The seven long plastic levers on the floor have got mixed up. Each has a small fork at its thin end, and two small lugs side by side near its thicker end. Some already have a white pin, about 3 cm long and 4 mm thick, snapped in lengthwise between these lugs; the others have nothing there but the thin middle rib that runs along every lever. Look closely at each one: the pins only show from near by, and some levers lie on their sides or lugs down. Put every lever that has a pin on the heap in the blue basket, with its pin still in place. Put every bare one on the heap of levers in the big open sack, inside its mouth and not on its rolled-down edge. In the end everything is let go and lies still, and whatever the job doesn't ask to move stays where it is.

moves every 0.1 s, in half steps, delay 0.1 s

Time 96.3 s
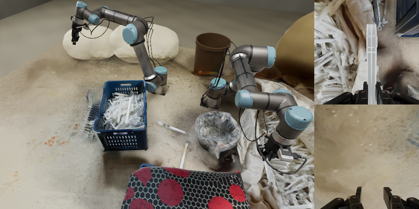C546 R318671595454587484548510413042 L630694344508600497403509523015

L660622399498500492490
L698652395498500492490
L650616426
L668630430500500494490
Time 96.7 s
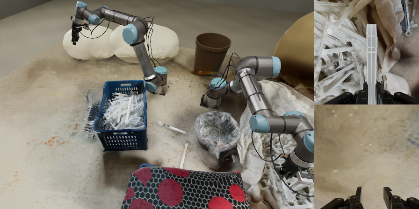C546 R318671595454587484548510413042 L652711330512599497403512522015

L645612446
L608584462
L571554478
L538530488
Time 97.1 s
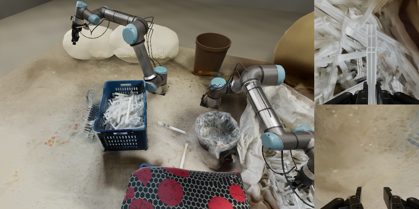C546 R318671595454587484548510413042 L669724323514599497404514522015

L519514493
L509506496
L503504497
hold
